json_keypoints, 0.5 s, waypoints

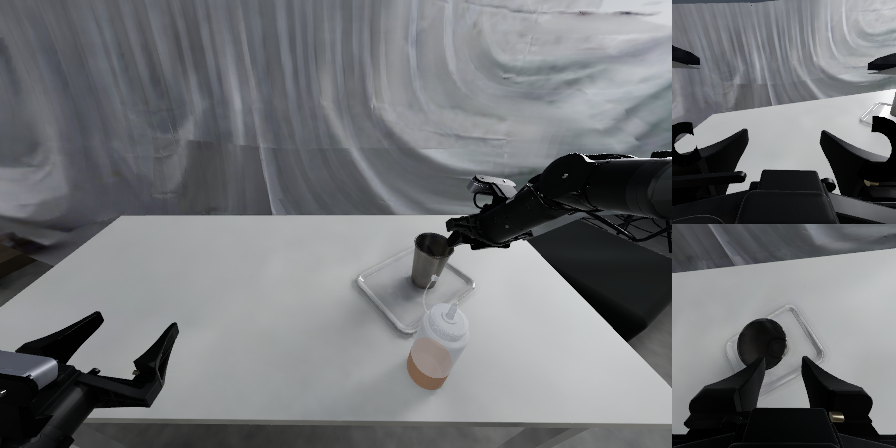R 406 -250 159, 48 21 -85, 10 -98 -19, 46. L 180 292 181, 99 -2 -13, -4 -99 -15, 100. Camera 10 3 487, 81 4 -59, 4 -100 -1
{"right": {"points": [349.2, -275.0, 261.6, 403.3, -217.2, 165.4, 409.7, -282.1, 153.0]}, "left": {"points": [60.7, 294.4, 196.9, 177.5, 233.4, 172.1, 181.8, 351.6, 190.2]}}

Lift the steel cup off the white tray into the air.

{"right": {"points": [379.6, -263.9, 215.8, 437.2, -209.3, 120.7, 443.0, -269.5, 109.6]}}
